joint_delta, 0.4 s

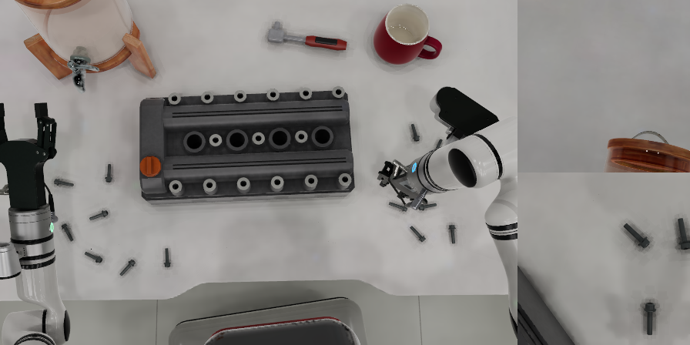R joints 21 111 -93 -95 28 101 59, 294 -233 62, 7 7 -100, -63 -77 -10, 29. L joints -11 -118 101 15 -18 89 -26, 424 321 244, 93 -7 37, -16 -96 21, 62. Camera 160 12 972, 20 -2 -98, -10 -99 0

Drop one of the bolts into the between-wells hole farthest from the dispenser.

R634464549740582506473499
